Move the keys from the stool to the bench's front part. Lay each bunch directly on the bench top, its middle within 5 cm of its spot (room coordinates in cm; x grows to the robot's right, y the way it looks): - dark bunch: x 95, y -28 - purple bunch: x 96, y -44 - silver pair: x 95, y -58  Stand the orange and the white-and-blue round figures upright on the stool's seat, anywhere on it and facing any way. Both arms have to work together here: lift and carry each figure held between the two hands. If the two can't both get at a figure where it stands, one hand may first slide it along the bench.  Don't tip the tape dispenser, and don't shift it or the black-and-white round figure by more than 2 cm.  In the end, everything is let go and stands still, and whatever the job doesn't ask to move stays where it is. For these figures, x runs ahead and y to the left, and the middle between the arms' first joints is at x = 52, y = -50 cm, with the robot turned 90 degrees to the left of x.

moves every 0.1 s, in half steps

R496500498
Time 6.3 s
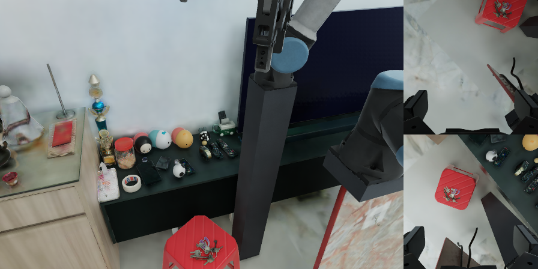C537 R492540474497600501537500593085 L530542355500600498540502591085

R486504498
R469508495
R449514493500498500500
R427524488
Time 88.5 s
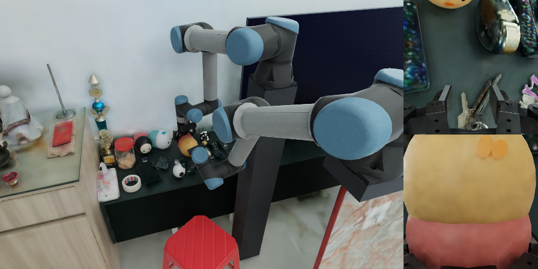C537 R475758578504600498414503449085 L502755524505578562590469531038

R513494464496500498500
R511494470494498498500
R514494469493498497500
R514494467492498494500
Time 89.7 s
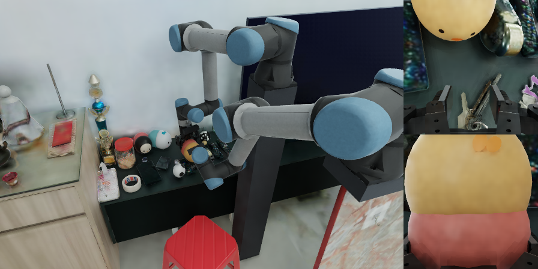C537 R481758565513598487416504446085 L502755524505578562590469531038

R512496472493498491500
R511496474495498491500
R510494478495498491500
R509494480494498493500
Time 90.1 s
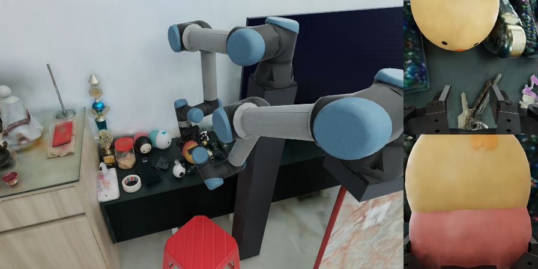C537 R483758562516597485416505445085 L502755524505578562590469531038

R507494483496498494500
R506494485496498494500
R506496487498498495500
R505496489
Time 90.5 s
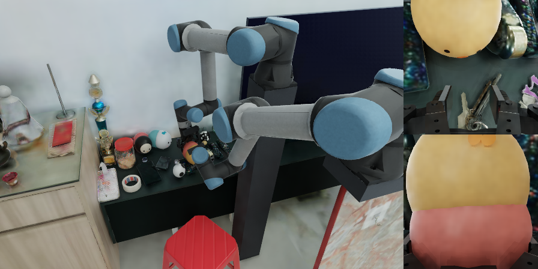C537 R484758560519597483417506445085 L502755524505578562590469531038

R505496489498498495500
R504496491
R504496491
R503494493500498496500
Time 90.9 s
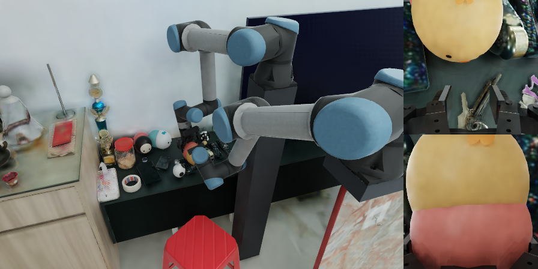C537 R485758558520596482417507444085 L502755524505578562590469531038

R503494493
R503494493500500496500
R501494494
R501496494500500496500
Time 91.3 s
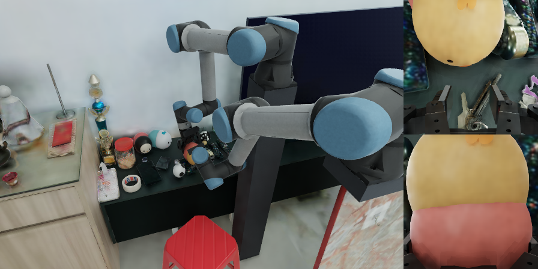C537 R486758557522596482418508444085 L502755524505578562590469531038

R500496496
R500496496499498497500
R500494496
R500494496499498497500
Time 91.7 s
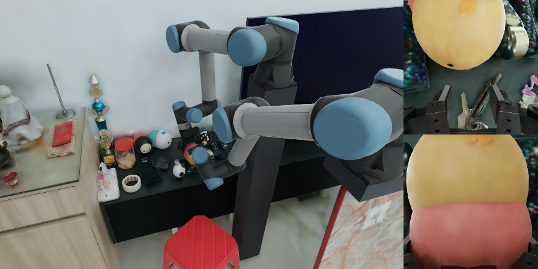C537 R486758556523595481418509444085 L502755524505578562590469531038

R500494496
R499494497
R498494499
R497494501
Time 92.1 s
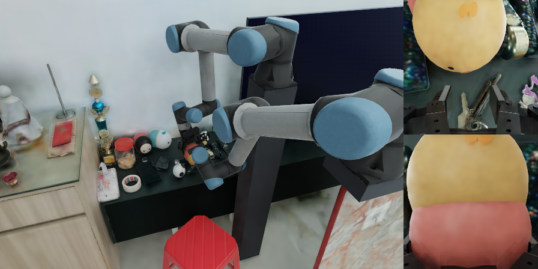C537 R486758555524595481418509443085 L502755524505578562590469531038

R497496503
R497496503
R497496503
hold
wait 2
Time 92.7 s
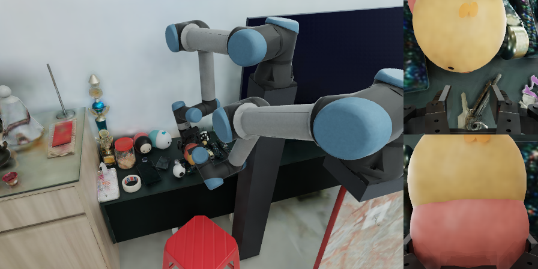C537 R486757556524595481418510443085 L502755525505578562590469531038

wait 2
L496512505
L492522509
L488532512
L490532509
L492532509
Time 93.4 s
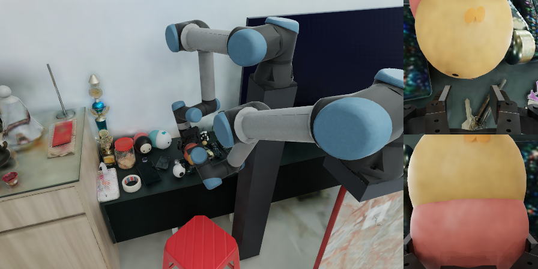C537 R486757556524595481418510443085 L501757527505578563590470531038

L493530510
L496528509
L499526508
L499522508
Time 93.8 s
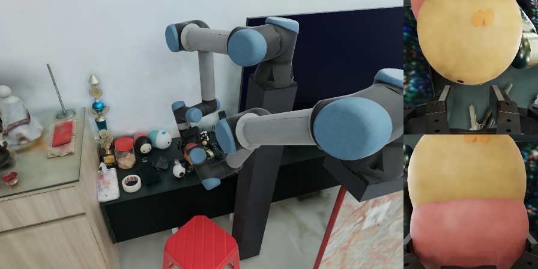C537 R486757556524595481418510443085 L499759529505578563590470531038

L499518508
L500516509
L500512509
R502502496 L502510505
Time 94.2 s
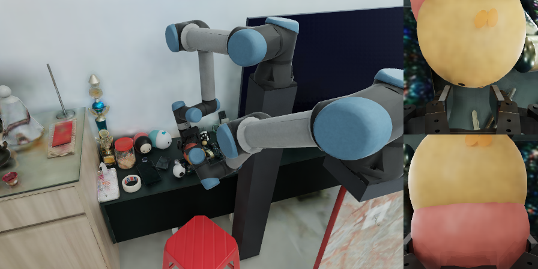C537 R486757556524595481418510443085 L498760530505578563590470531038

R504502495 L502506505
R505502493 L502504505
R507504490 L502502505
R510504487 L502498505
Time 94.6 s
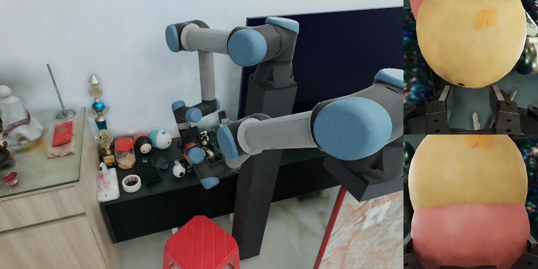C537 R485757556524595482418509443085 L498760531505578562590469531038

R511504485 L501496507
R512504481 L501494507
R513504480 L500492509
R515500480 L500486511
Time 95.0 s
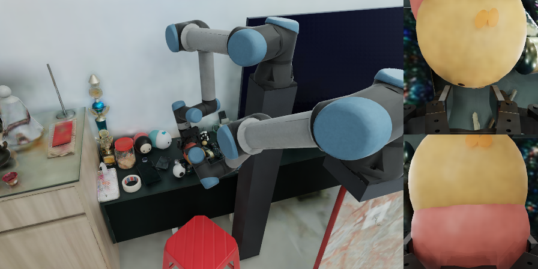C537 R486757556523596482418509443085 L498760530505578562590469531038

R516496479 L499482513
R516488479 L499472513
R513480480 L496462514
R512464481 L495444515
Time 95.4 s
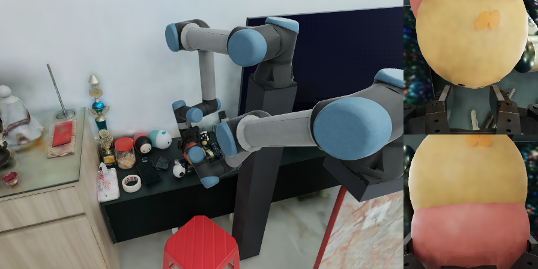C537 R486756556523596483418509443085 L498759530506579561590469531038

R512448483 L495430517
R512438483 L495418517
R511430485 L495412517
R511426485 L495408517
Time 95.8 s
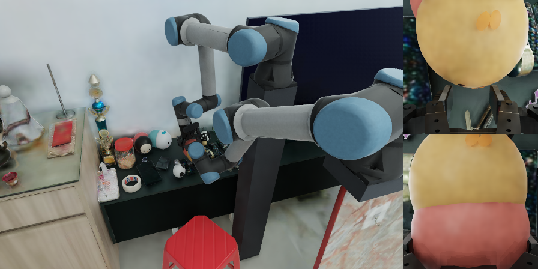C537 R486749556523596483418509443085 L498752530506579561590469531038

R509424484 L495406515
R511442485 L495422515
R511462485 L495442515
R509478484 L494458515
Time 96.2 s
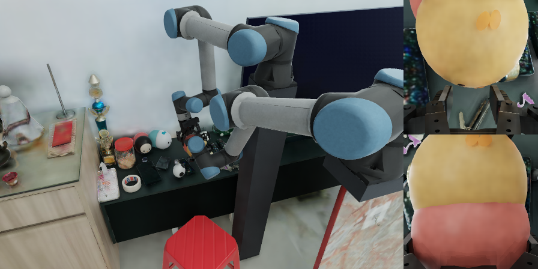C537 R486741556523596482418509443085 L499745530506579561590469531038

R509490484 L493470517
R509496484 L493476517
R509498484 L493480517
R509500484 L493480517
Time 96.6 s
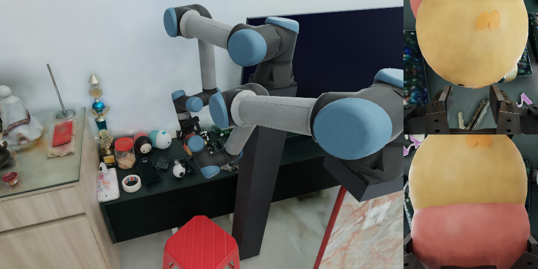C537 R486740556523596483418509443085 L499744530506579561590469531038

R509500484 L493482517
R505500474 L489482504
R501500463 L485482494
R497500453 L481482483
R495500446 L478482475
R493500440 L478482471
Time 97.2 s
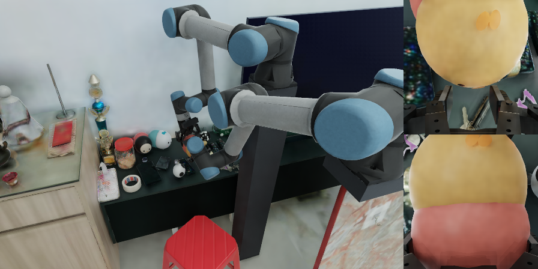C537 R485740552523596483418510443085 L497744527506579561590469532038

R493500440 L476482470
R494500439 L477482468
R494500443 L479482473
R496500444 L480482472
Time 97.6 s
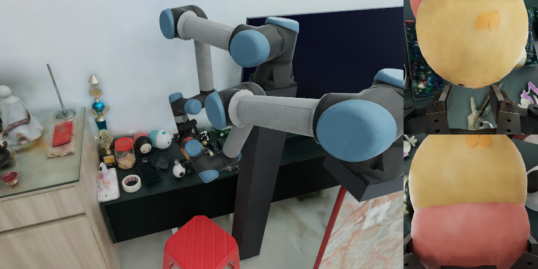C537 R483740547523596483418509443085 L495744522506579561590469532038

R497502442 L480484472
R498502440 L480484470
R497502437 L481486468
R497504437 L480486465
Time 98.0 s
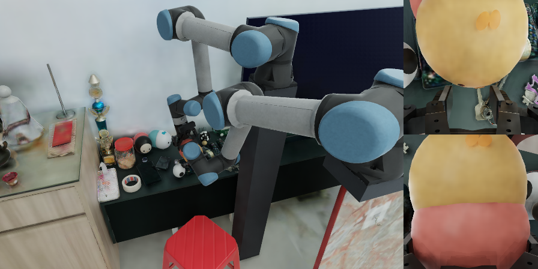C537 R481740542523596483418509443085 L494744516506579561590469532038

R497504436 L480486465
R499504436 L481488463
R501504442 L485488469503498503500
R501506442 L485488469
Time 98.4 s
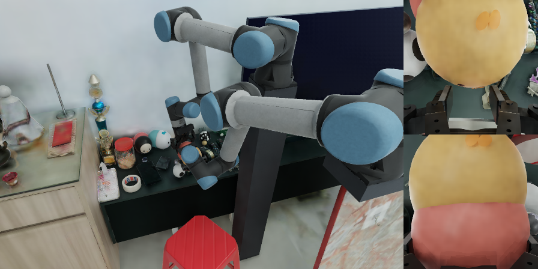C537 R480740536523596482418509443085 L492744511505579561590469532038

R502506440495498496500 L485488469
R503506438495498496500 L486490468
R503506438497498497500 L486490466
R504508436 L487490464
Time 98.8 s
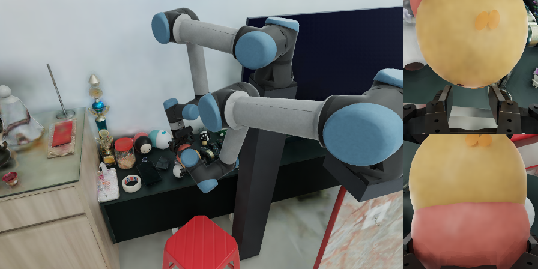C537 R478740531523596482419509443085 L491744506505579561590470533038

R504508436497498497500 L485492463504498502500
R504508436 L485492463
R504506441 L488490468
R506506441497496497500 L488492468
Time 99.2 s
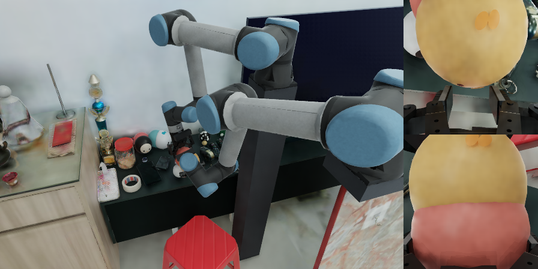C537 R477741525524596482419509442085 L490745500504579561589469533038

R506508441 L488492467
R507508440 L489492465504498502500
R507508438 L489494465
R506510437497496497500 L490494463
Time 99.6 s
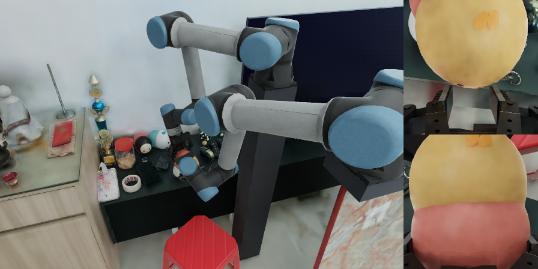C537 R476741520524596483420510441085 L490745495504579562589469534038

R506510437 L490494463504496502500
R506510435 L490494463
R508510442 L490494467
R509510443 L490496467
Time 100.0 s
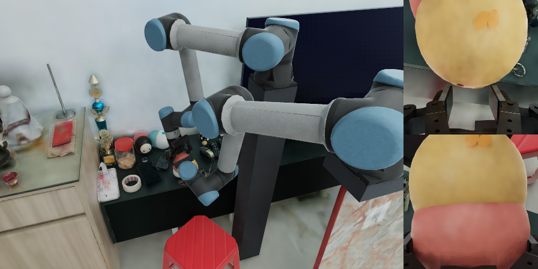C537 R475742514524596483420510440085 L489746489503579562588469535038

R510510441497496497500 L491496466501498503500
R511512439 L492498464
R512512438497496497500 L493500462
R510512437497496497500 L493500462503498503500
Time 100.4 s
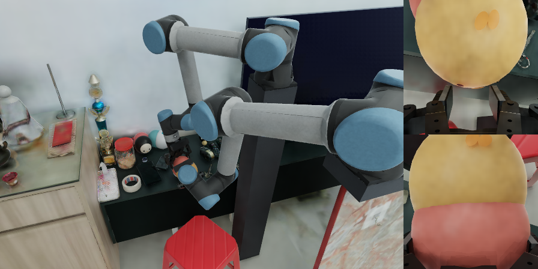C537 R475743509524596483421509439085 L489746484502579561588469536038

R510512437 L493500462504496502500
R512514438497496497500 L493500462
R512512442497496497500 L495500467
R514514443497496497500 L495500465
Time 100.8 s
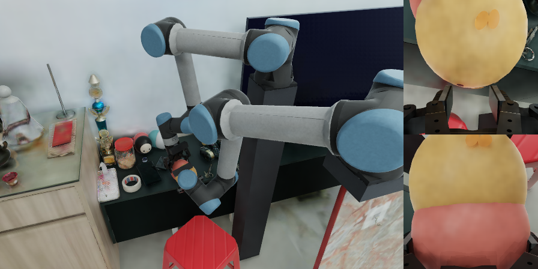C537 R474744503524596484422509438085 L488747479501579562587469538038

R515514441497496497500 L495502465501498503500
R515516441497496497500 L496502463
R515516439497496497500 L497504462501496503500
R515516439498496495500 L495504461
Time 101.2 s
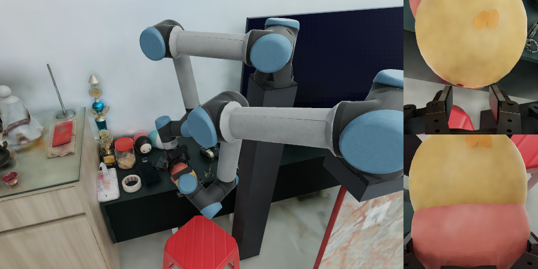C537 R473745498524596484423509437085 L488748473501579561587469539038

R514516437498496495500 L495506461
R514516437498496495500 L496506459
R516514444497496497500 L497504466504498502500
R518516444497496497500 L497506466
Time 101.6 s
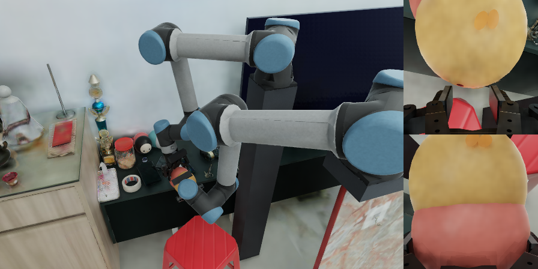C537 R473746492525596485424509436085 L488750468500579561586469540038

R518516444497496497500 L498506464504498502500
R518518443497496497500 L498508464
R517518440498496495500 L499508462503496503500
R517520440498496495500 L500508461
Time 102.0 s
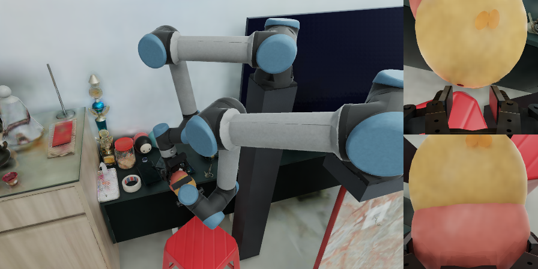C537 R473748487525596485425509435085 L488751463499579562586469541038

R518520438498496495500 L498510460
R518520438498496495500 L498510460
R519518445497496497500 L497508466502498501500
R519518445 L499508467
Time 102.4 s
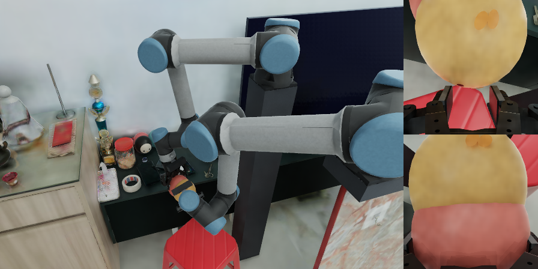C537 R472750481525596485426509434085 L488753457498579562585469542038

R519520445 L499510467502498501500
R519522445498496495500 L500512465
R520522443498496495500 L501514463501498503500
R520524443498496495500 L499514462503498503500
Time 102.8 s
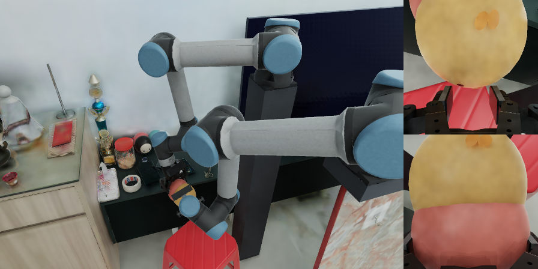C537 R473752476525596485426509433085 L488755452497579561585469543038

R520524443 L499514462
R520524443 L499514462503498503500
R518520449 L496512468
R519522451 L496512468502498501500
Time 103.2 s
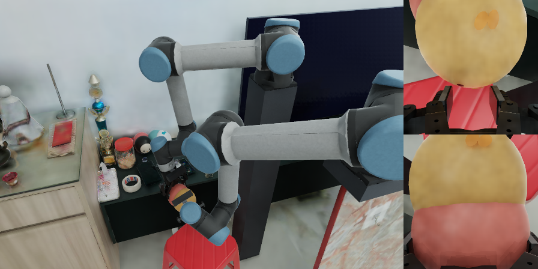C537 R473754470526596486427509432085 L489757447496579562584470544038

R519524451497498497500 L496514468
R518526449 L496516468
R519528447 L497518466504498502500
R519528447499496497500 L497520466
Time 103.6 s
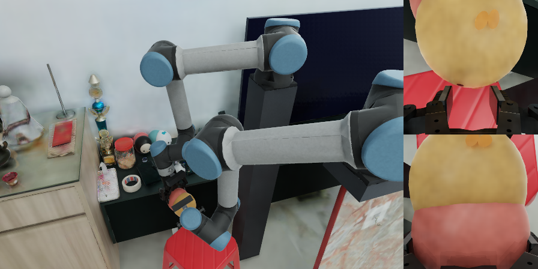C537 R473757466526596485427509432085 L489760442496579561584469545038

R519528447 L498520464
R520528448 L498520464
R520526454 L497518471
R520528454 L497518471
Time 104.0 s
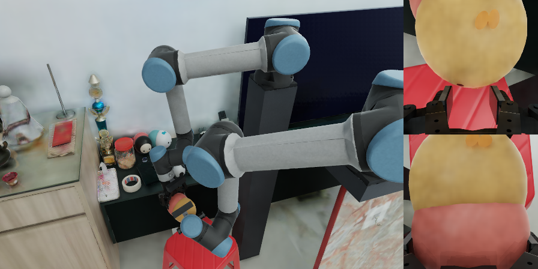C537 R473759460525596486428509431085 L489762437495578562583469546038

R519530456 L497520472
R519532456 L497522471
R520534454 L497524471
R520534454 L496526470
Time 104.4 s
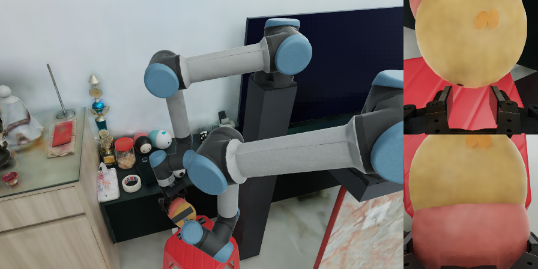C537 R473763456525596486428509431085 L489766433495578562583469546038

R520534454 L496526470
R520534454 L496526470
R520532459 L496524474
R519534460 L497526477
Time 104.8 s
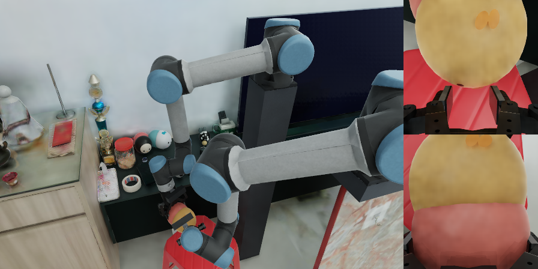C537 R473766452525596486428509431085 L489769428495578562583469546038

R519536462 L497528477
R519538462 L497530477
R519540462 L495532476
R519542462 L495534476
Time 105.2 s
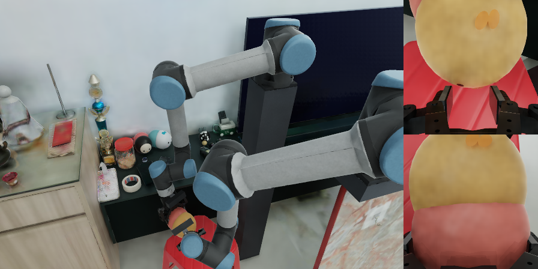C537 R473770448526596486428509431085 L490773425495578562583469546038

R519542462 L495534476
R519544462 L495534476
R519538467 L495530481
R519540471 L496532485
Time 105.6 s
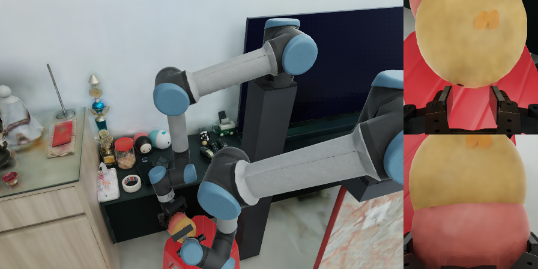C537 R473775444526596486428509431085 L490778421495578562583469546038

R519544476 L496534489
R518546477 L495538491
R518550477 L494540493
R518552479 L494542493
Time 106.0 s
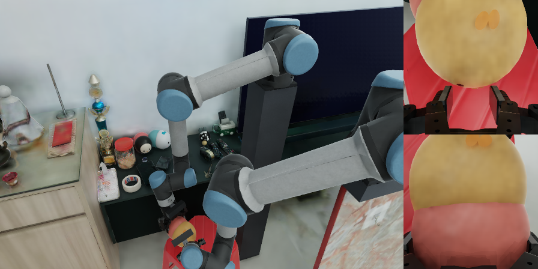C537 R473780442526596486428509431085 L490783419495578562583469546038

R520552480 L493542495
R520552480 L493542495
R519544482 L494534498
R520540485 L494532499
